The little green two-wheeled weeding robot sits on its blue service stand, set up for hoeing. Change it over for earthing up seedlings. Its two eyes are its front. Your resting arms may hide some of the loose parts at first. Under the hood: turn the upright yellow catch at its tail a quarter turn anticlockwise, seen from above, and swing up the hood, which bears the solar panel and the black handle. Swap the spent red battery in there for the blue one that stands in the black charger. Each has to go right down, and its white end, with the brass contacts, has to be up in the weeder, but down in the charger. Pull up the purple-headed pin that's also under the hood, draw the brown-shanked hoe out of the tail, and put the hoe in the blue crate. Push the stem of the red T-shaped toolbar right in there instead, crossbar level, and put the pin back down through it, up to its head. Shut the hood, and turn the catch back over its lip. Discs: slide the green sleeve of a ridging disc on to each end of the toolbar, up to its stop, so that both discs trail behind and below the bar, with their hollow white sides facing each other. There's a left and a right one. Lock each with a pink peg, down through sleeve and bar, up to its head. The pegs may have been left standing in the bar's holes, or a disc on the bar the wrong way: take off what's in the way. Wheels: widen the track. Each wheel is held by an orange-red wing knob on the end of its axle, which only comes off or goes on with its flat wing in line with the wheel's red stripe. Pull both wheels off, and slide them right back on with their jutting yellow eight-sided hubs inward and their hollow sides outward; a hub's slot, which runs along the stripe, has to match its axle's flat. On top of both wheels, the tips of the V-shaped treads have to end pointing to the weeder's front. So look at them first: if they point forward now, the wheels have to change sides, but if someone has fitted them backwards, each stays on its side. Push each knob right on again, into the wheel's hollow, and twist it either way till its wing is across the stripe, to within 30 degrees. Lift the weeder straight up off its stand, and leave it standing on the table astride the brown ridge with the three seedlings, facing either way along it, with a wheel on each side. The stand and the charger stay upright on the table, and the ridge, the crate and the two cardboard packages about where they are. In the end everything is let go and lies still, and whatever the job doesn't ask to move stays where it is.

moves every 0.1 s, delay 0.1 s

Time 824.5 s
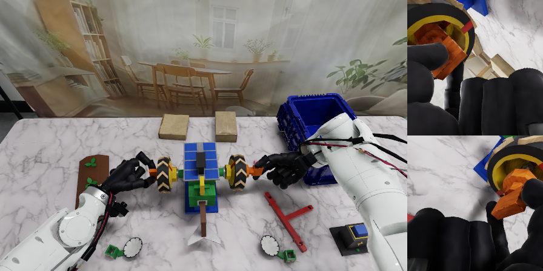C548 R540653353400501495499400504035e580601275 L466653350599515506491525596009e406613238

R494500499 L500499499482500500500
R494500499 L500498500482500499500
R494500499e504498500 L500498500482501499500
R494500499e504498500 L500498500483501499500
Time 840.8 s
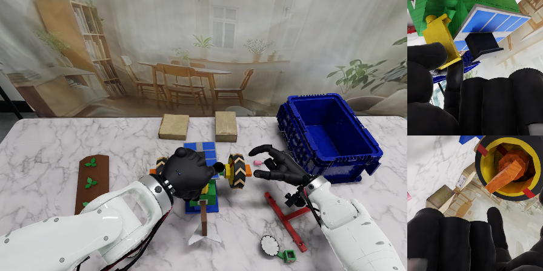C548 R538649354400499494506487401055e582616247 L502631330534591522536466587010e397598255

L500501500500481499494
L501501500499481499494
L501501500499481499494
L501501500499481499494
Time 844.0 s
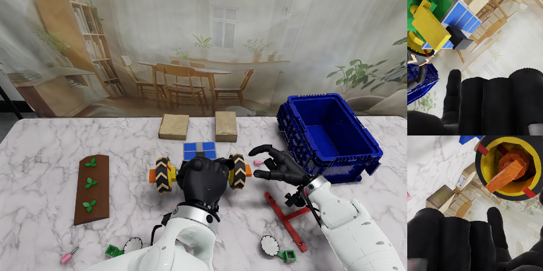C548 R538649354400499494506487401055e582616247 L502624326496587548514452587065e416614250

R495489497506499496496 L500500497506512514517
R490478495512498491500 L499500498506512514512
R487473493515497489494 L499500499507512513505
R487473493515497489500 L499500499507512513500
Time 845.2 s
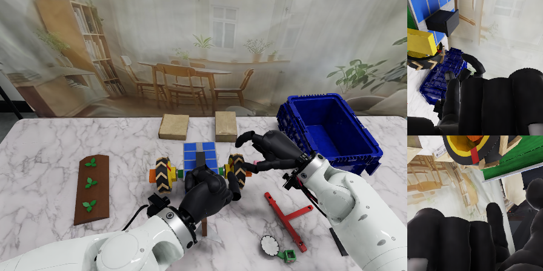C548 R526629349411545489528533410041e590613244 L502624326486564576579461548081e397598256

R488491496512492489500 L499499500506512514500
R487492495512492488500e511490510 L498500499506511514500e491488502
R488492495511492488500e513488511 L498499498506511514500e492489502
R488494495511491488500 L498499498505511514500
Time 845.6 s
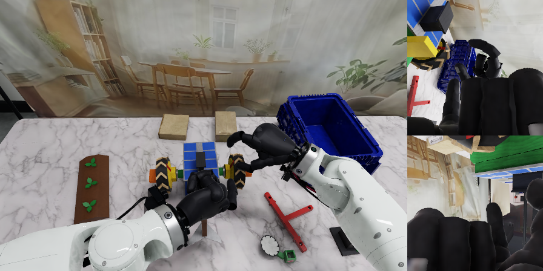C548 R521626347422561489543541420041e593610248 L502624325488554583592475530081e394592258

R487495495511491489500 L498498499506511514500
R487494495511491489500 L499498498506511514500
R487495495511491488500e509487514 L499499498505511515500
R487495495511491488500e511485515 L499499498505511515500
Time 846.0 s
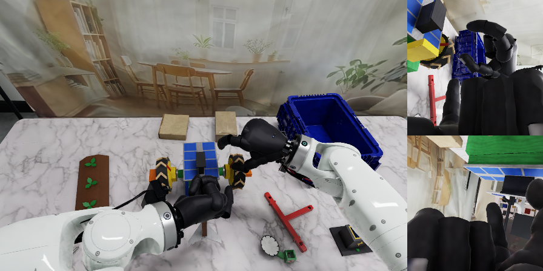C548 R516624345434575491560544433041e595607252 L502624324491546589599493513081e392588260

R488496495511490487500 L499498499503506508500
R487496495511490488500 L499499500501502502500
R488496496511491488500
R488497495511491488500
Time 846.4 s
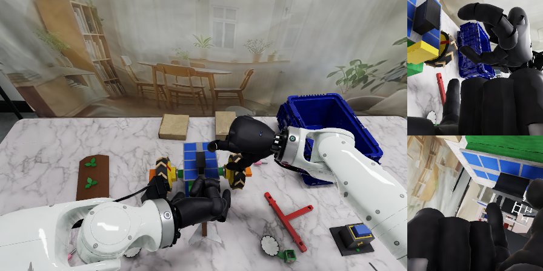C548 R512624343450587497575541449041e598601258 L502624324493543590600500508081e391585261

R488496495511490488500e507483516
R488496495511490488500e507481517
R489497496511490488500
R487497494510490488500
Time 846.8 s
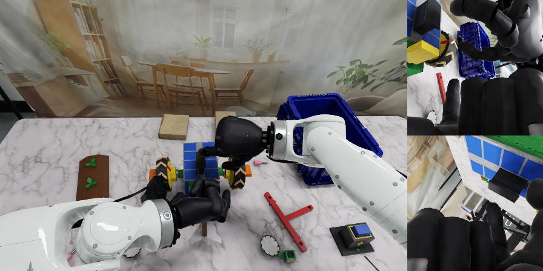C548 R508623342466594506588534466041e599596264 L501624324493543590600500508081e391585261

R487497495510490488500
R487497495511490488500e501483517
R488497495510490489500e502480517
R491498496509490489500
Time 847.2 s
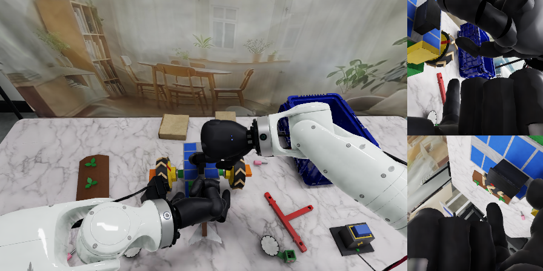C548 R503622340480597516596522483041e598592269 L501624324493543590600500508081e391585261

R493499497506493493500
R492500498506493493500
R492501498507491490500
R493499498505493493500e500482513
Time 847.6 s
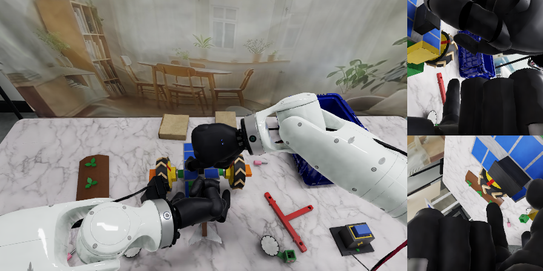C548 R501622339490597524599511496041e598586274 L501624324493543590600500508081e391585261

R495501499505492493500e500478515
R499507501507489489500
R498504500504492493500
R498501500501498498500
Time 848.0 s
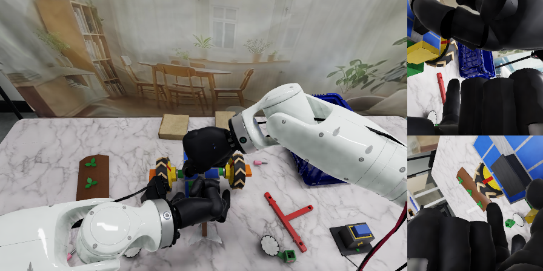C548 R499623339496595530600501508041e597581279 L501624324493543590600500507081e391585261

hold
hold
hold
hold
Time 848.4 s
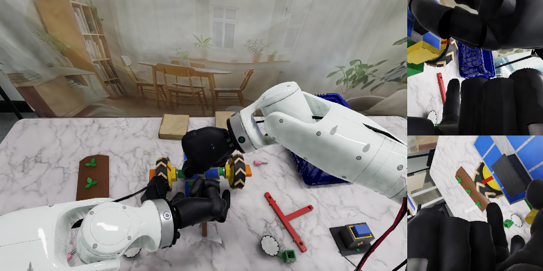C548 R499623339497595530600501508041e596581280 L501624324493543590600500507081e391585261

R499509504
R499517509
R500520510
R500518509499500500500
R500516508e494496507
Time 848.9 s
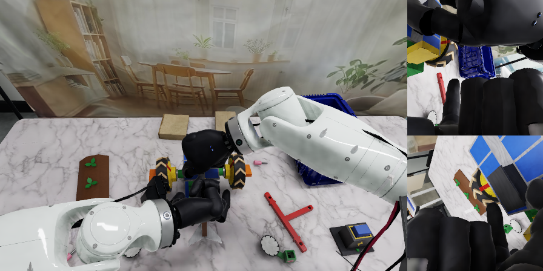C548 R499629343497595531600501508041e594581281 L501624324493543590600500507081e391585261

R500516509e494495507
R501509506500500499475
R500503502500500499475
R500499501500500500493
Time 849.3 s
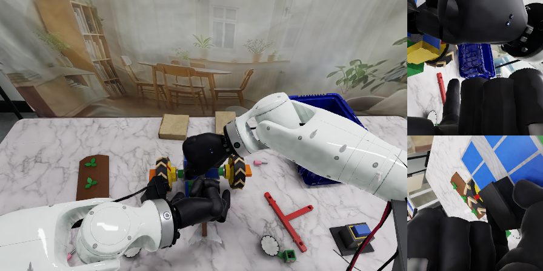C548 R499633345497595530600500508013e592580282 L501624324493543590600500507081e391585261

hold
hold
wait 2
R499499500500499500494
R499500500500499500494
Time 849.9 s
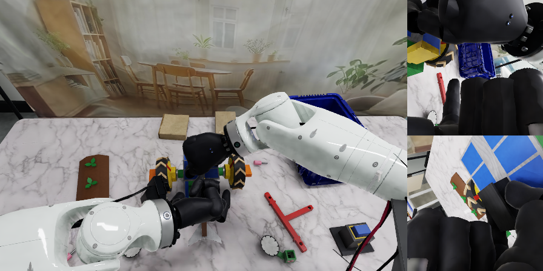C548 R499633345497595530600500508013e592580282 L501624324493543590600500507081e391585261

hold
hold
hold
R500493504493500500500
R499487508485500499500
